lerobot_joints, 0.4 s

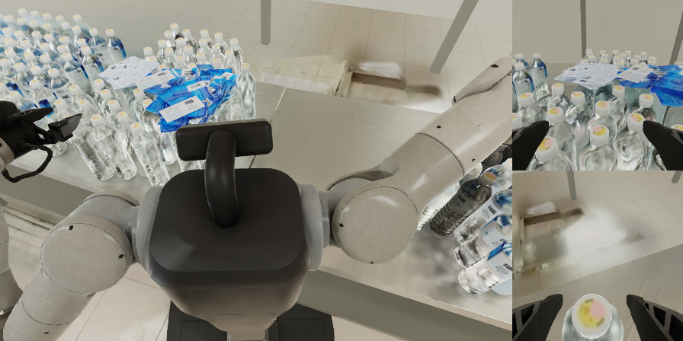R joints -132 36 67 -43 156 25 9, 443 -798 231, 55 -50 -67, -67 -74 0, 57. L joints 120 -47 -160 -123 -49 52 -50, 355 398 313, 88 -38 -27, -39 -92 2, 82. Camera -217 -24 771, 62 -4 -78, -8 -100 -2
{"right_j1.pos": -131.7, "right_j2.pos": 35.9, "right_j3.pos": 66.9, "right_j4.pos": -43.3, "right_j5.pos": 155.9, "right_j6.pos": 25.0, "right_j7.pos": 8.9, "right_grip.pos": 70, "left_j1.pos": 120.2, "left_j2.pos": -46.9, "left_j3.pos": -159.8, "left_j4.pos": -122.5, "left_j5.pos": -49.1, "left_j6.pos": 51.5, "left_j7.pos": -49.5, "left_grip.pos": 100}

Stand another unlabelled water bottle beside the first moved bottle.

{"right_j1.pos": -113.1, "right_j2.pos": 40.7, "right_j3.pos": 56.4, "right_j4.pos": -57.5, "right_j5.pos": 153.7, "right_j6.pos": 24.6, "right_j7.pos": 5.6, "right_grip.pos": 71, "left_j1.pos": 120.2, "left_j2.pos": -46.9, "left_j3.pos": -159.8, "left_j4.pos": -122.5, "left_j5.pos": -49.1, "left_j6.pos": 51.5, "left_j7.pos": -49.5, "left_grip.pos": 100}
